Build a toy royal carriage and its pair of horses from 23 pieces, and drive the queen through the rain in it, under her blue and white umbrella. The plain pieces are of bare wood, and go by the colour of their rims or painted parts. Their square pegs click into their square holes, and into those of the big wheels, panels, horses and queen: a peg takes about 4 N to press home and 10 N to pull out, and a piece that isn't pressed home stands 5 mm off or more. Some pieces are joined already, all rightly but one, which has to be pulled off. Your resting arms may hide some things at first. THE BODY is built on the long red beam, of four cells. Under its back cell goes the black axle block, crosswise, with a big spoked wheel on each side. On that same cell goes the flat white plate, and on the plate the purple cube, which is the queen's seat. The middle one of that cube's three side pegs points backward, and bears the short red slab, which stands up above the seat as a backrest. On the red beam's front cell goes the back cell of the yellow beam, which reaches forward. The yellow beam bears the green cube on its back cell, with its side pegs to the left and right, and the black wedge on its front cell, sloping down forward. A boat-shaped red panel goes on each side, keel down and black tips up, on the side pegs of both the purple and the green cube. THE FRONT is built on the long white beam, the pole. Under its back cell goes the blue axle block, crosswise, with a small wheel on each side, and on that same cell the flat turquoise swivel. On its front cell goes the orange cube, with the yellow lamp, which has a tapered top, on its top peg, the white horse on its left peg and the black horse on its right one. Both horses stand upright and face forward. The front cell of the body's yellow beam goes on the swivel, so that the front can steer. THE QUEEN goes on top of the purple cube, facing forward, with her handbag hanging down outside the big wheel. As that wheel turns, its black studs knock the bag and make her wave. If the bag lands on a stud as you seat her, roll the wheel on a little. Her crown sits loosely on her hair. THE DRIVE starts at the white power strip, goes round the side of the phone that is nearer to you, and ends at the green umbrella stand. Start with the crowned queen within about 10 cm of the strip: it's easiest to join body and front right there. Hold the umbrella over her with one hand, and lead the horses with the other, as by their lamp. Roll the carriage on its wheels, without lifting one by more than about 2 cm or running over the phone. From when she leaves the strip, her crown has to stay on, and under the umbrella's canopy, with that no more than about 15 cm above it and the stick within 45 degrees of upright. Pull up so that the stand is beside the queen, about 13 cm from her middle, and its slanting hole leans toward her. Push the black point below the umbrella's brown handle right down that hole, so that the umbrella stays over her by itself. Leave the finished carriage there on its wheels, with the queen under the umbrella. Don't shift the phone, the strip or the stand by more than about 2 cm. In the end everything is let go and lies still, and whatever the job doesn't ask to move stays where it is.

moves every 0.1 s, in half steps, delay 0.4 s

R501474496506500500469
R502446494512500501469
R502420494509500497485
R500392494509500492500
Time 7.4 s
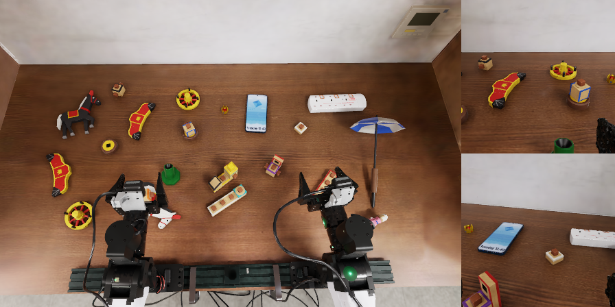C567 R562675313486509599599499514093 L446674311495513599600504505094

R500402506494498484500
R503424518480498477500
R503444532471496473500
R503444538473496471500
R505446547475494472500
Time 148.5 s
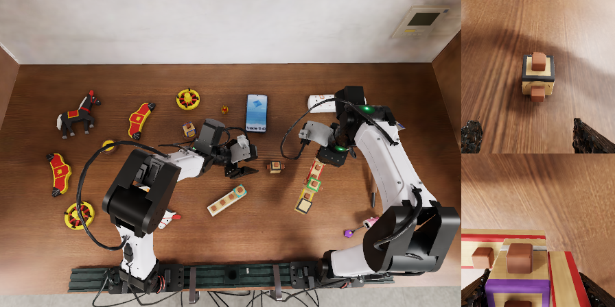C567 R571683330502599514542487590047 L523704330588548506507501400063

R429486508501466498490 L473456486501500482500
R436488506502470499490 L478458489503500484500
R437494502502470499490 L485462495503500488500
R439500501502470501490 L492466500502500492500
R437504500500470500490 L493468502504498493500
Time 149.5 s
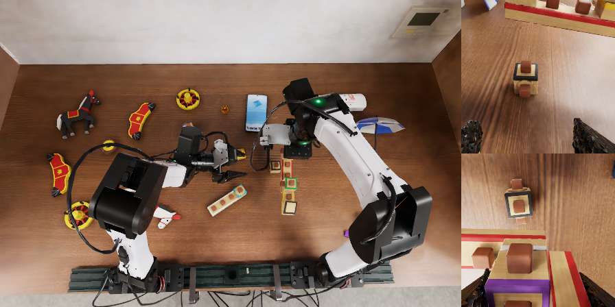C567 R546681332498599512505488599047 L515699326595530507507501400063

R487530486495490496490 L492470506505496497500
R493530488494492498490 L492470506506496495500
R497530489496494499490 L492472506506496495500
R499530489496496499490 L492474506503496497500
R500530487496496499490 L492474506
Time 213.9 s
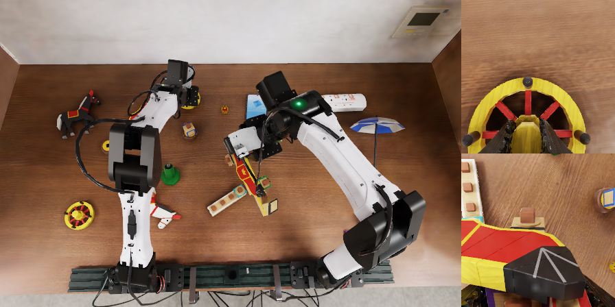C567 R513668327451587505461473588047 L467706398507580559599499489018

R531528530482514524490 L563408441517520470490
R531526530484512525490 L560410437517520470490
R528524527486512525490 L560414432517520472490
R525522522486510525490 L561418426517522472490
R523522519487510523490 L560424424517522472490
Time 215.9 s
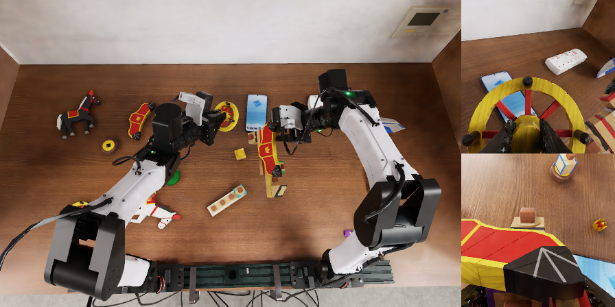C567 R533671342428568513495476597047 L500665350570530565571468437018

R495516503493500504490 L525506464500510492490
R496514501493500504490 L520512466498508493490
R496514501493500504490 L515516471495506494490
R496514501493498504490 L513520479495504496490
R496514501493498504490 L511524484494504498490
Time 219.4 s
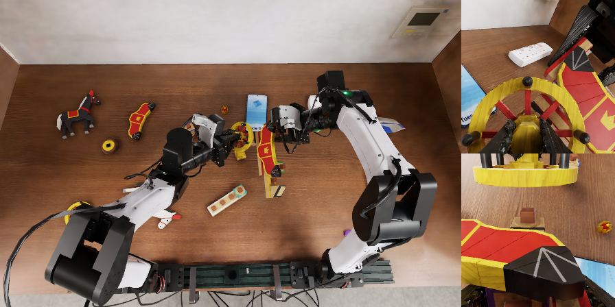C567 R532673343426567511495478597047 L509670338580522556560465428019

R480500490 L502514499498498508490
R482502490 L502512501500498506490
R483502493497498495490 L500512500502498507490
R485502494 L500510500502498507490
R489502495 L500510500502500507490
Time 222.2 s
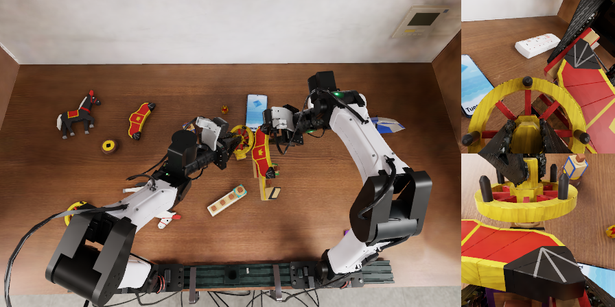C567 R528675341427568508494482598047 L510674337577528558564468430019

R499496502
R499496502
R499496502
R499496502
R499496502
R499496502
R501496502
R499496502501500502490
R498494501
R496494499498500506490
R494490498498500508490
R492488498500498508490
R490488497499498510490
R492488500500498508490
R494490498500498508490
R496492501500500506490
R496492501
R496494499
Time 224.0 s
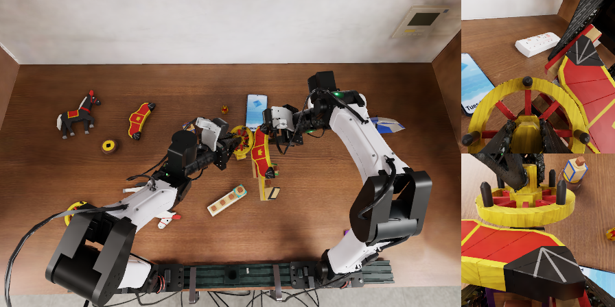C567 R528674341426567507494482598047 L510674337577528558564468430019

R496494499
R496494499
R496494499
R496494499
R498494499
R498496499
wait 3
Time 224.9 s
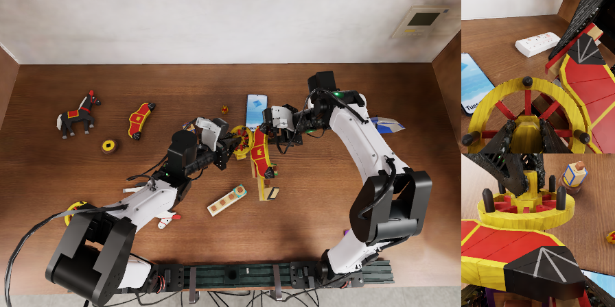C567 R527674341425566507494483598047 L510674337577528558564468430019

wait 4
R494492498500498506490 L501504498
R490488497500498508490 L501508496498502501490
R485482495499496512490 L502512494496502501490
R481476492499496516490 L502514492493502502490
R479474492499496518490 L503520490491504502490
R478472491498494520490 L503522488491504503490
R476468491498494522490 L506528487489506503490
R474466490500494523490 L506530485489506503490
R474466490500494523490 L506528485489506503490
R474466490498494522490 L506530485489506503490
R478470491499494518490 L508528486489506503490
R483472493499496516490 L506528487489506503490
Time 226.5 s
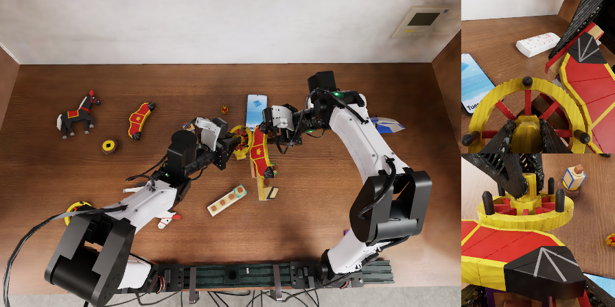C567 R527673341424565507494483598047 L510674337576528558565468431019

R487478496500496513490 L507522490491504502490
R490482497499498510490 L506516493496504501490
R490484497500498508490 L506516493496504501490
R494488498500498506490 L506514495
R496490499501500504490 L506510495498502499490
R496490499 L506510495
R496490499 L504510495
R496492499 L506512495
R497492497 L506512495
R497492497 L506512495
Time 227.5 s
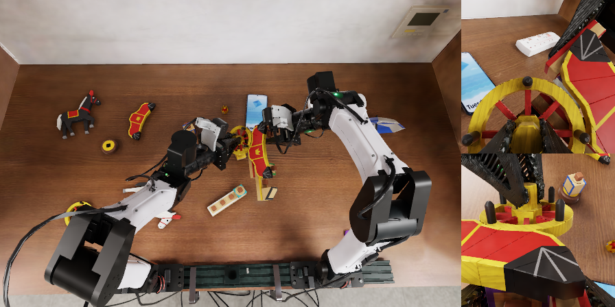C567 R525672340422562506494483598047 L510674337576528558565468431019

R497492497 L506512495
R497492497 L506512495
R497492497 L506512495
R497492497 L506512495
R497492497 L506512495
R497492497 L504510493
R497492497 L504510493
R497492497 L504510495
R497490497 L504510495
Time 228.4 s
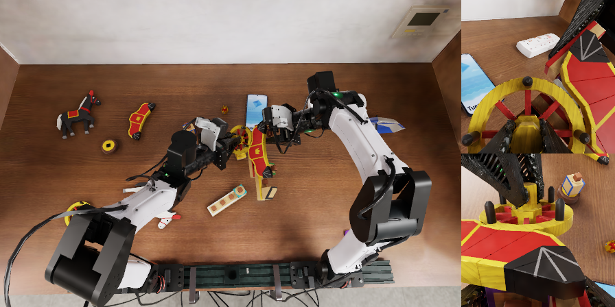C567 R525672341422562506494483598047 L510674337576528558565468431019

R497492497 L504510495
R497492497 L504508495
R497492497 L504510495
R497492497 L504508495
R496490499 L504508495
R496490499 L504508495
R496492499 L504508495
R498496499 L501504498498502501521
R500500500500500500490 L500500500500500500521
R501502502 L500500500500500500516
R503506503
R503508503
R503506503
R503506503
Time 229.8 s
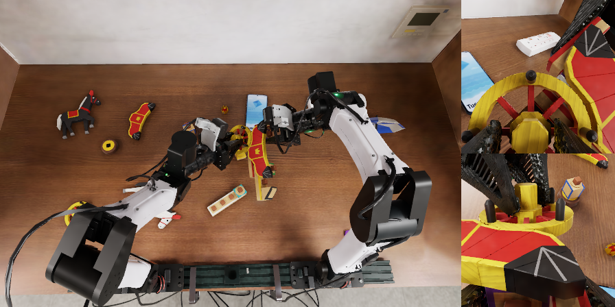C567 R525672340421561506494483598047 L509674337576528558565467431038

R503506503
R503506503
R503506503
R503506503
R503506503
R503506503
R503506503
R503506503
R503506503 L482490484497502503540
R503506503 L463484470493506508540
R501504502 L438462484495502511523
R508502509 L427450501499498512523
R522508517504508495490 L431448515503496511523
R533514522503510488490 L421458541506486516523
R539522524505510483490 L409468563504478520523
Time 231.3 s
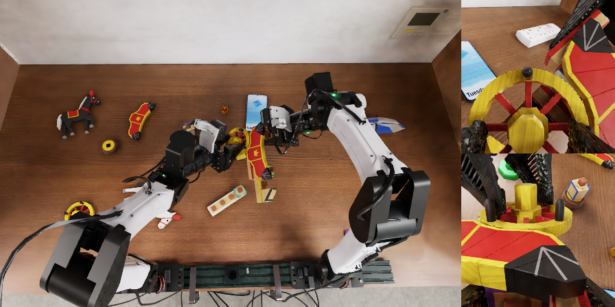C567 R523672338421561503492484598047 L507675334576534555565466432056

R545526526506512479490 L395472581505470524523
R548530529509512478490 L377484599506460529523
R552534528507512475490 L382490596509456526523
R553536524506512473490 L362498607508448529523
R554538520506512473490 L365500604510446530522
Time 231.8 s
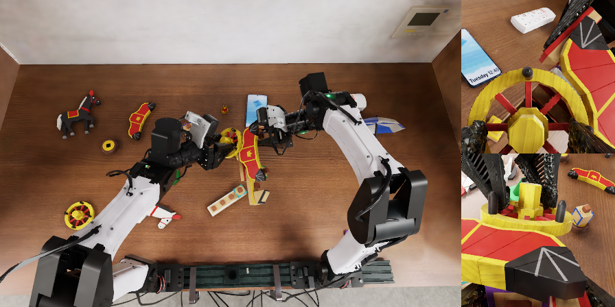C567 R518668336415553499490486599047 L502669332578542546561464429056

R554538520506510473490 L366500602512442531522
R556538516506510473490 L367502598512440529522
R556538516506510473490 L367500598512438529522
R556538516504510472490 L367502596512438529522
R554538516504510472490 L367500596512438529522
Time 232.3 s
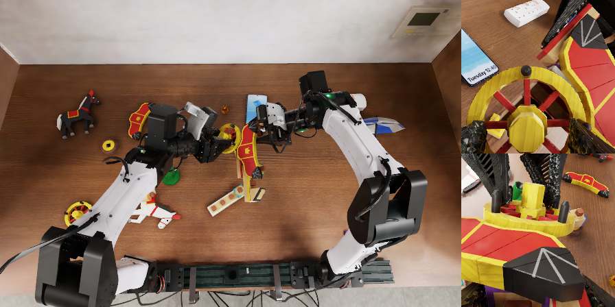C567 R518667338414551501492484598047 L500668334580545539556463426057

R556538516504510472490 L367502596512438529522
R556538516506510473490 L367502598512438529522
R554538516506510473490 L367502596510436528522
R554540516504510472490 L367502596512436529522
R556540516504510472490 L367502598512436529522
R556540516504510472490 L367502596510436528522
R556540516504510472490 L367502596510436528522
R556538516506510473490 L500500500500500500522
R554538516506510473490 L500500500500500500522
R554538516506510473490 L492500506500496500522
R545536517507506475490 L480498513501492502522
R545534517507506475490 L485498510501494502522
R544534519507508475490 L494498505500498500522
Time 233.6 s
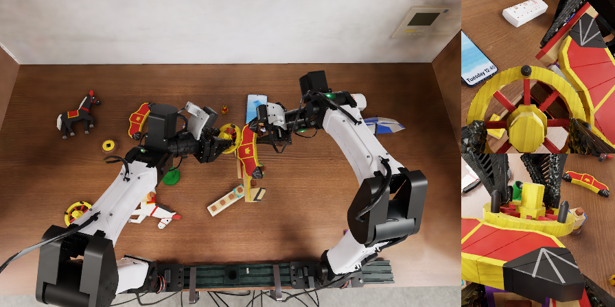C567 R518668338415552501492485599047 L501668334581545538555463425057

R542534521509508476490 L498498501500500500522
R542534521509506478490 L495498503500498500522
R540532520509506478490 L490496505500498500522
R540532520509506478490 L490496505500498500522
R540532520509506478490 L490496505500496500522
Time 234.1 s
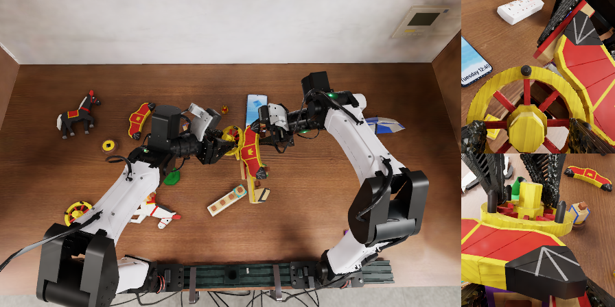C567 R519668337415553501492487599047 L503669333582545536554463424057

R540532520509506478490 L490496505500496500522
R540532520509506478490 L490496505500496500522
R539532522509506478490 L490496505500496500522
R539532522509506478490 L489496507500496500522
R537530521509506478490 L490496505500498500522
R536530521509506478490 L490496505501498498522
R536530521509506478490 L490496505501498498522
R536530521509508478490 L490496505500498500522
R536530521509508478490 L490496505500498500522
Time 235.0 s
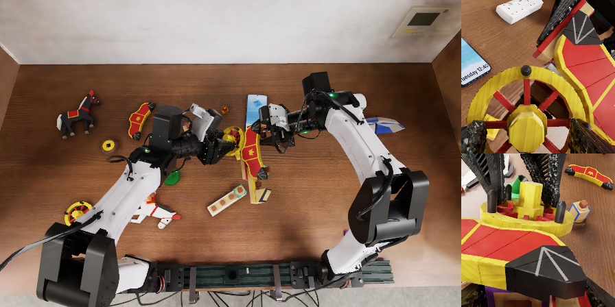C567 R520668337416554501492487599047 L503669333582545536554463424057

R536530521509508478490 L490496505501498498522
R536530521509508478490 L490496505501498498522
R536530521509508478490 L490496505500498500522
R536530521509506478490 L491496503500498500522
R536530521509506478490 L490494505501498498522
R500500500500500500490 L490494505501498498522
L491496503500498500522
L491496503500498500522
R504504501 L490494505501498498522
R496498499499500502490 L495498503500498500522
R491490495498498506490 L500500500500500500522
R488486492495498509490 L500500500500500500522
R484482491497496512490 L498500501500500500522
R481480488496496513490 L496500501500498500522
R477476487495494515490 L496500501500498500522
R473472484492494519490 L496500501500498500522
R470468483492494521490 L496500501500498500522
R470468483492494521490 L496500501500498500522
R470468481492494521490 L496500501500498500522
R472470481492492519490 L496500501500500500522
R470470481494492519490 L498500499500500500522
R472470481494492519490 L500500500500500500522
R472470481494492519490 L501500498498500499522
R470470481494492519490 L498500499498500499522
R472470481494492519490 L498500499500500500522
R472470481494492519490 L500500500500500500522
R472470481494492519490 L501500498500500500522
R472470481494492519490 L501500498500500500522
R470470481494492519490 L498500499500500500522
R472470481494492519490 L498500499500500500522
R475470484494494519490 L498500499499500502522
R475470484494494519490 L498500499499500502522
R475472484494494519490 L498500501499500502522
R475470484494494519490 L498500501499498502522
R475472484495494517490 L498500501499498502522
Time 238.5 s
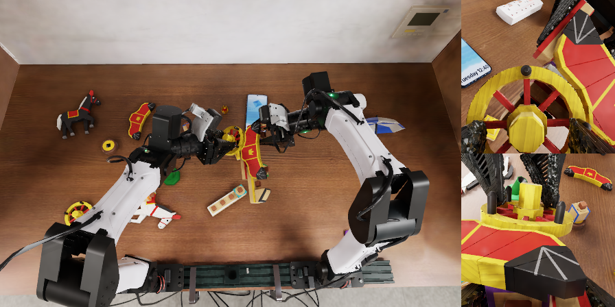C567 R520668337415553501493487599047 L503669333582545536554463424057

R475472484495494517490 L498502501499498502522
R475472484495494517490 L498502501499498502522
R475472484495494517490 L498500501499498502522
R475472484495494517490 L498502501499498502522
R477472485495494517490 L498502501499498502522
R477474485497494518490 L499502502499500502522
R479474486497492516490 L500504500498500501522
R480476484497492516490 L500504500498500501522
R481476486497492516490 L502504501499500502522
R480476484497492516490 L502504501499500502522
R479476486497492516490 L502504501498500501522
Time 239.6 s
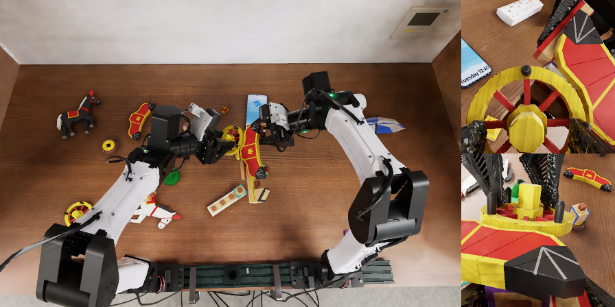C567 R519668337415552501494488599047 L503668333582544536554463424057

R480476484497492516490 L502504501498500501522
R482476484497492516490 L502504501499500502522
R482476484497492516490 L502506501499500502522
R481476486497492516490 L502506501498500501522
R481476486497492516490 L502504501498500501522
R481476486497492516490 L502504501499500502522
R481476486497492516490 L502506501499500502480
R481476486498492514490 L502506501498500501480
R481478486500494515490 L502504501499498502485
R484482491501494511490 L504504499
R484482489499494510490 L504504499
R485484487499494510490 L504504499
R485484487499494510490 L504504499
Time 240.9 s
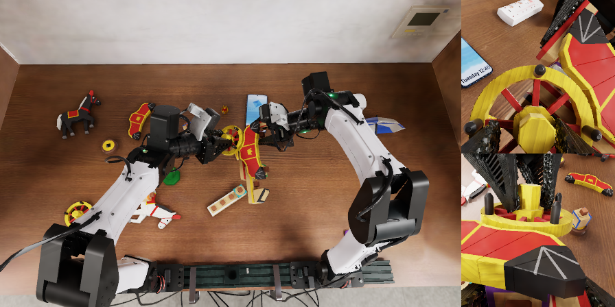C567 R519667337413550499493489599047 L502668334582544536554463424039

R485484487499494510490 L504504499
R485484487499494510490 L504504499
R485484487499494510490 L504504499
R485484487499494510490 L504504499
R487484488499494510490 L504504499
R487484488499494510490 L504504499
R486484490499494510490 L504504499
R486484490499494510490 L504504499
R486484490499494510490 L504504499
R486484490499494510490 L502502499
R486484490499494510490 L502502499
R486484490499496510490 L502502499
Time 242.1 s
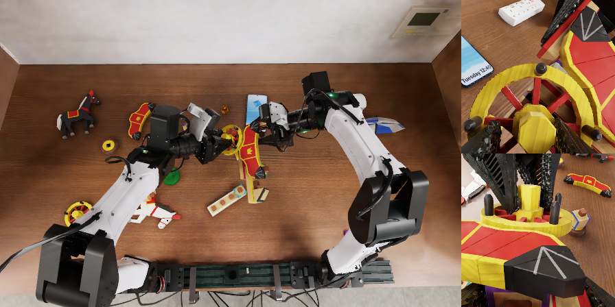C567 R519666337413550500493489599047 L502669334581545537554463425038

R488484492500496508490 L504502499
R488484490500496508490 L504504499
R488486490500496508490 L504504499
R488484492500496508490 L504504499
R488486490500496508490 L491494495
R488486490500496508490 L480484490
R488486490500496508490 L459466484
R493488494500498506490 L446450480
R504492501 L444440485507504498500
R514498508 L448438493511502497500
R523506515502508494490 L460452507515500498500
R528514519503510488490 L471464514515498500500
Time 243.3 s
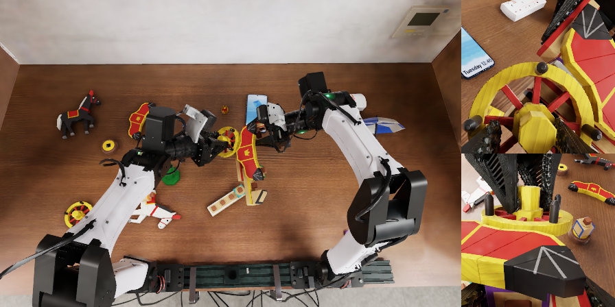C567 R516665335412547496490490599047 L499667331581547536556461426038

R531518522505510485490 L478472517512496501500
R531520522505510485490 L478474518512494503500
R531520524505510485490 L478474518510494503500
R531520524505512485490 L477474520510494503500
R531520524506512485490 L477474520510494503500
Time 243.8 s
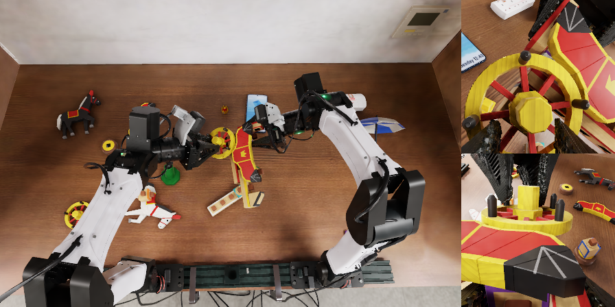C567 R513662333409540492487490599047 L494662326583545532551459425038

R531520524505512485490 L477476520512494503500
R532522524505512483490 L477476520512494503500
R533522522505512483490 L477478520510494503500
R533522522505512483490 L477476520510492503500
R533522522505512483490 L477476520510492503500
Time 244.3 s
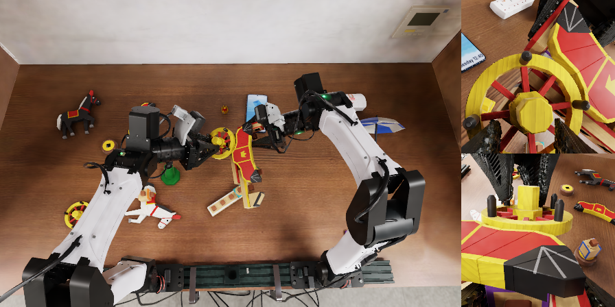C567 R513662333408539492487490599047 L494662326583545532551459424038

R531522522505512483490 L477476520510492503500
R524516518503508488490 L477476520510492503500
R505506504501502496490 L477478520510492503500
R497500497500498500490 L477476520510492503500
L480480517508494502500
R505504506 L483486516508494502500
R508506509 L485490514506496502500
R508506509502504494490 L486490513506496502500
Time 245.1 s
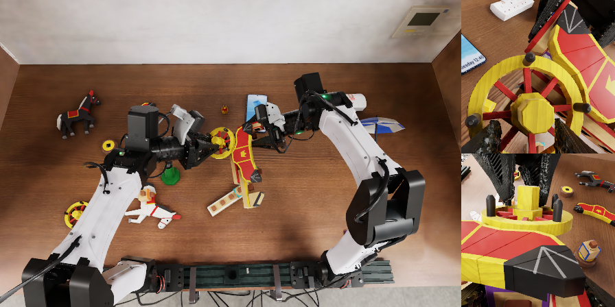C567 R512661333408538492487490599047 L494661326583545533551460424038

R508506509504504495490 L485490514506494502500
R508508509502504494490 L485490514505494504500
R508508509502504494490 L485490514505494504500
R508508509502504494490 L485490514505494504500
R508508509502504494490 L485490514505494504500
R508508509502504494490 L485490514505494504500
R508508509502504494490 L485490514505494504500
R508508507502504494490 L485490514505494504500
R508508507500504494490 L486492513506496502500
R509510505500504494490 L488494511506496502500
R509510505500504494490 L488494511504496501500
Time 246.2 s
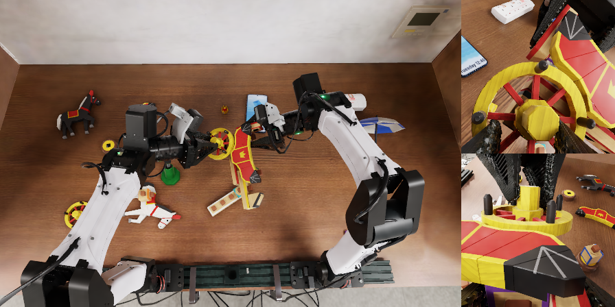C567 R512661332408537491486490599047 L493660327583544533551460424038

R509510505500504494490 L490496512503496503500
R509510505500504494490 L491496510504496501500
R509510505500504494490 L491496510504496501500
R509510505500504494490 L491496510
R509512505500504494490 L491496510
